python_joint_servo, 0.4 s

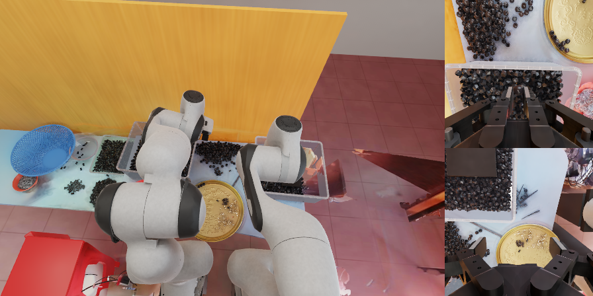R joints 0 -42 0 -154 1 112 44, 327 -150 322, 0 2 -100, -100 -1 0, 85. L joints 11 -4 -10 -135 11 132 40, 496 180 228, 2 16 -99, -100 4 -1, 13. Camera -84 -3 1178, 52 3 -86, 7 -100 1
right.servo_j([-0.005, -0.727, -0.005, -2.680, 0.011, 1.956, 0.769])
right.gripper.move(0.085)
left.servo_j([0.184, -0.069, -0.177, -2.360, 0.195, 2.303, 0.702])
left.gripper.move(0.013)

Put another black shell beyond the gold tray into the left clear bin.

left.servo_j([0.295, 0.187, -0.086, -2.210, 0.025, 2.397, 1.030])
left.gripper.move(0.000)
